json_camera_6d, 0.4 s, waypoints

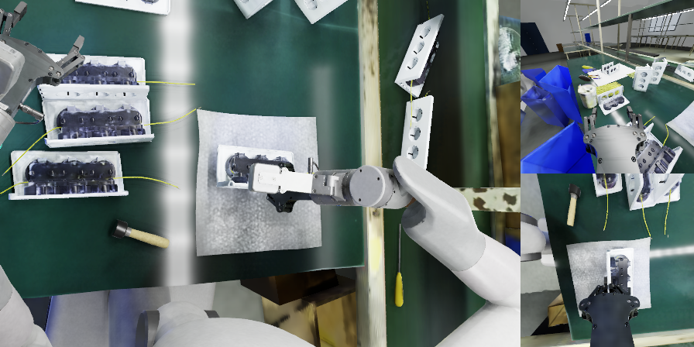R 9 27 811, -66 3 75, 4 -100 7, 3. L -283 -191 570, 29 -86 43, 82 45 35, 70. Camera 851, 41 -4 -91
{"right": {"position": [0.009, 0.027, 0.811], "rotation": [-0.752, -0.074, -0.656, 0.037, -0.997, 0.069], "gripper": 0.003}, "left": {"position": [-0.283, -0.191, 0.570], "rotation": [0.494, -0.246, -0.834, 0.819, 0.453, 0.352], "gripper": 0.070}}

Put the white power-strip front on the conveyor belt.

{"right": {"position": [0.060, 0.044, 0.825], "rotation": [-0.697, -0.267, -0.666, 0.200, -0.964, 0.177], "gripper": 0.000}, "left": {"position": [-0.283, -0.191, 0.570], "rotation": [0.494, -0.246, -0.834, 0.819, 0.453, 0.352], "gripper": 0.070}}
